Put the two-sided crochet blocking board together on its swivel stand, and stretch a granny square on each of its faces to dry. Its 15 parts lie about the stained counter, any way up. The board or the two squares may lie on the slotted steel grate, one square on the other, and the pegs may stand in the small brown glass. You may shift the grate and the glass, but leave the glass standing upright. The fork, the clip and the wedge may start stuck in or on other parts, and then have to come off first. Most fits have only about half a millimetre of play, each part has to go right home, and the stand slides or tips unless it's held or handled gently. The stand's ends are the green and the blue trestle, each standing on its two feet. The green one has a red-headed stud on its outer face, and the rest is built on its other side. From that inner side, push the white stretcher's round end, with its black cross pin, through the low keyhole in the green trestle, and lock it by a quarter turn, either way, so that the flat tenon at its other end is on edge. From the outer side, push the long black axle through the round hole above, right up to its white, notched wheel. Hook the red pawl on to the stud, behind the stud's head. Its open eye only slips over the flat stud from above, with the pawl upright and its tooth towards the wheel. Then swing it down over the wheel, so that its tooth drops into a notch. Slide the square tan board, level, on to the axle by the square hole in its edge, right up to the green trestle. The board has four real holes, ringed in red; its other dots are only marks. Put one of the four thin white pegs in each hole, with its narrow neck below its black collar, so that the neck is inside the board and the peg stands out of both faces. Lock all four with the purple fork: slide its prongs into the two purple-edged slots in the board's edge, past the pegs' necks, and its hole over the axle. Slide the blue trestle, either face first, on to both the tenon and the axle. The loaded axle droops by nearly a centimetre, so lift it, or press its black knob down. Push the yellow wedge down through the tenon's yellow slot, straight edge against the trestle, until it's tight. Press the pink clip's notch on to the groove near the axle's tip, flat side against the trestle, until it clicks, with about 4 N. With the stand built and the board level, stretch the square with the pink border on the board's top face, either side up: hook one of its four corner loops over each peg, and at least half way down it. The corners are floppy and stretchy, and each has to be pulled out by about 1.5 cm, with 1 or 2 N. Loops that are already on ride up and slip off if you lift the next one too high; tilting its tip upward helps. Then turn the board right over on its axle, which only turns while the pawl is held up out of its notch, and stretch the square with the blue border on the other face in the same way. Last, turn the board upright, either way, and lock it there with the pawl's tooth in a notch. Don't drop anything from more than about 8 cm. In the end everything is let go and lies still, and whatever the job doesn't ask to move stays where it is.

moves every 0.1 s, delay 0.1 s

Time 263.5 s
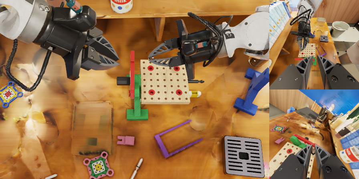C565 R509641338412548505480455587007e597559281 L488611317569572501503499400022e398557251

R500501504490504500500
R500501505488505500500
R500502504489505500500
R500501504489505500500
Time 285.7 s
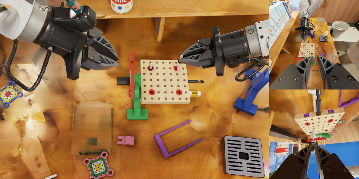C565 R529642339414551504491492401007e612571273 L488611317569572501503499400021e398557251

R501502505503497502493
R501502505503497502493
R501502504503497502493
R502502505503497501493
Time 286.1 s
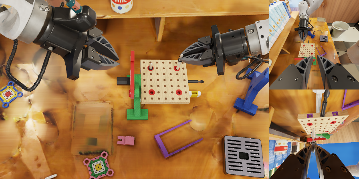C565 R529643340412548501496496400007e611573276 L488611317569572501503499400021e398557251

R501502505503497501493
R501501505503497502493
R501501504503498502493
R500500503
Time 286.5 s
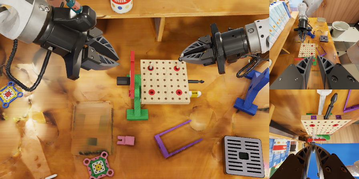C565 R530644342411546499500500400007e609574278 L488611317569572501503499400021e398557251

hold
hold
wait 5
R500502500500500500506
R500504500
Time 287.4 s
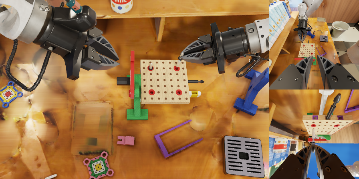C565 R530644342411546500500501400007e609575278 L488611317569572501503499400021e398557251

R501505500
R501505500
R501505500
R501506500
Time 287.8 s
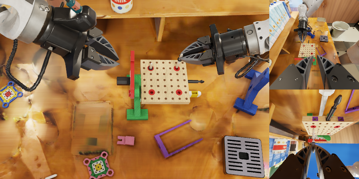C565 R530645342411545500501501400007e609576278 L488611317569572501503499400021e398557251

R502506500
R502507501
R502507501
R501505500
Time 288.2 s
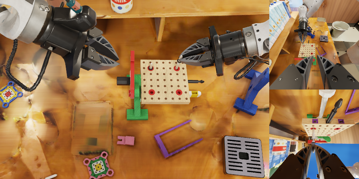C565 R530647342411545500501501400007e608576279 L488611317569572501503499400021e398557251

R501504500
R501505500
R501507500
R501506500
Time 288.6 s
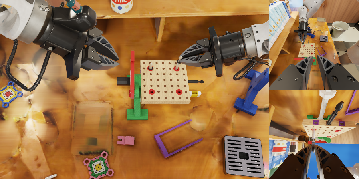C565 R530648342411545500501501400007e608577279 L488611317569572501503499400021e398557251

R501505500
R501505500
R501507500
R501506500
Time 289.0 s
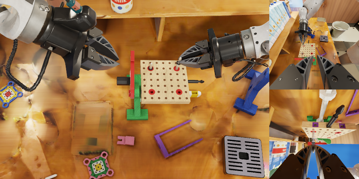C565 R530650342411545500501501400007e608577280 L488611317569572501503499400021e398557251

R501505500
R501506500
R501507500
R501506500
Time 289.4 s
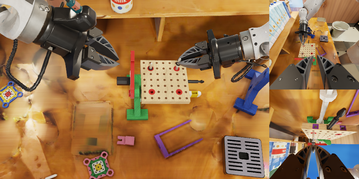C565 R530651342411545500501501400007e607578281 L488611317569572501503499400021e398557251

R501507499
R501509498
R501510498
R500500500500500500500
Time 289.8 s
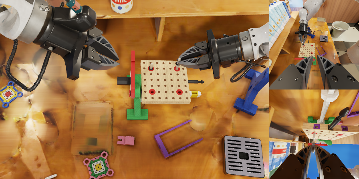C565 R529652343410544501500502400007e607579281 L488611317569572501503499400021e398557251

R500500500
hold
R501502500
R501502500
R502502499
R503502498499500499500
R503503498
R503503497498500498500
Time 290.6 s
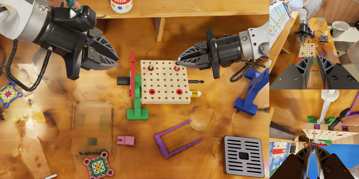C565 R529652343411545500501502400007e607579281 L488611317569572501503499400021e398557251

R503504497
R502504497
R501506497
R501507497
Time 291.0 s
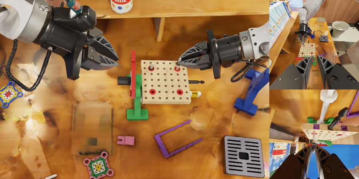C565 R530652343411546500500501400007e607578281 L488611317569572501503499400021e398557251

R501509497
R500500500500500500500
R500500500
hold
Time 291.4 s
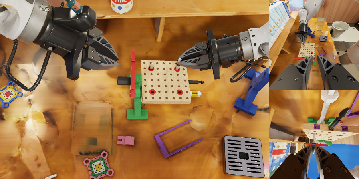C565 R530652343411545500501502400007e607579281 L488611317569572501503499400021e398557251

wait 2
R501502499
R502502498
R502503498499500499500
R502503497
R501505497
R501506497
R501508497
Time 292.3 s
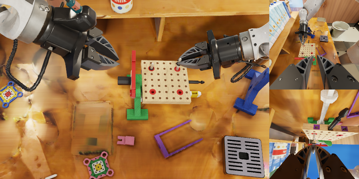C565 R530653343411545501500502400007e607578281 L488611317569572501503499400021e398557251

R501509497
R500500500500500500500
R500500500
hold
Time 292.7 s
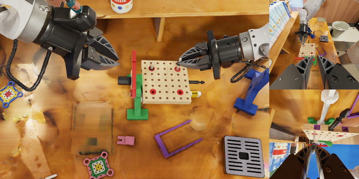C565 R530653343411545501500502400007e607579281 L488611317569572501503499400021e398557251

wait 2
R500501500500500500515
R500501500500500500515
R500500500500500500510
hold
